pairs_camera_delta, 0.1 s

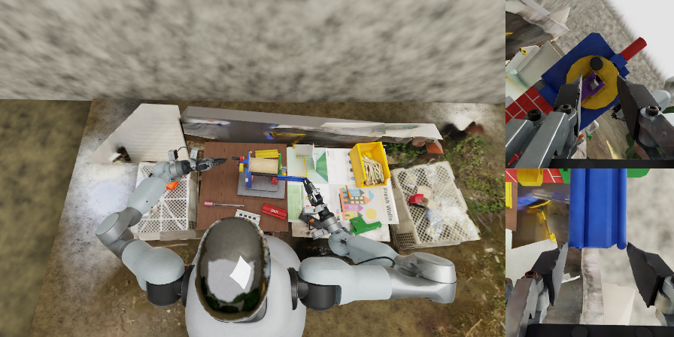R 239 59 1157, -42 -84 34, -1 -37 -93, 51. L -129 -36 1159, 98 -16 -12, -6 36 -93, 29. Camera 1337, 0 -33 -94

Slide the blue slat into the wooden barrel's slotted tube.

R: position x=-6 y=-1 z=+0 rotation rx=+0.2 ry=-0.1 rz=+0.0 grip=-14 | L: position x=+0 y=+0 z=+0 grip=+2
